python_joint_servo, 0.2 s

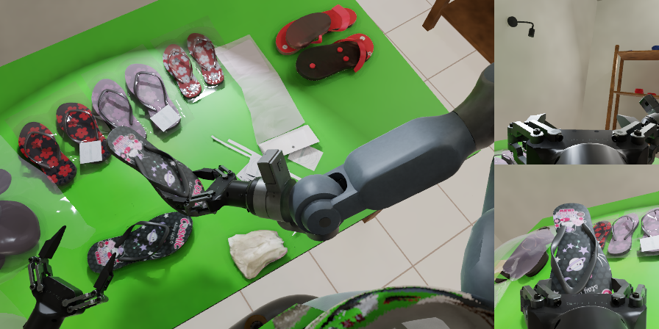R joints 2 34 -77 125 90 18 32, 430 -2 141, 68 59 -45, 41 -80 -44, 85. L joints 85 -21 -18 -106 -71 -32 45, 386 171 257, 52 -84 18, -86 -50 13, 103. Camera 118 37 958, 32 -20 -93, -54 -84 0
right.servo_j([0.038, 0.600, -1.352, 2.181, 1.579, 0.307, 0.566])
right.gripper.move(0.085)
left.servo_j([1.475, -0.372, -0.307, -1.845, -1.241, -0.560, 0.778])
left.gripper.move(0.103)

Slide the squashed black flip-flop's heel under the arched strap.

right.servo_j([-0.014, 0.565, -1.341, 2.126, 1.572, 0.437, 0.315])
right.gripper.move(0.044)
left.servo_j([1.302, -0.484, -0.239, -1.760, -1.333, -0.392, 0.923])
